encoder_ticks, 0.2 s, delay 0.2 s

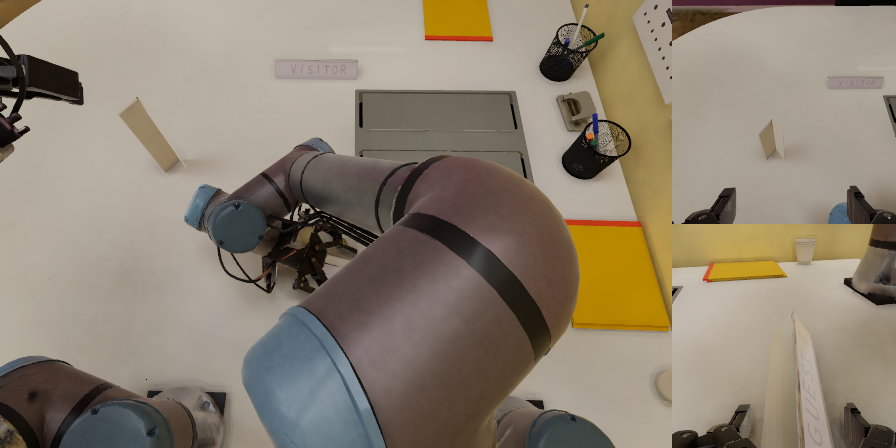R joints 132 -55 101 -84 -118 -20, 293 -7 16, -19 -80 -57, -97 23 0, 77. L joints 72 -127 113 -104 -80 -195, 372 345 425, 49 2 -87, 0 -100 -2, 88. Camera 76 2 765, 39 2 -92, 2 -100 -1
3549,1418,3192,1087,704,1816,77,2863,601,3333,863,1134,-170,88

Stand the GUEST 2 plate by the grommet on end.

3550,1423,3193,1083,705,1817,77,2863,601,3333,863,1134,-170,88
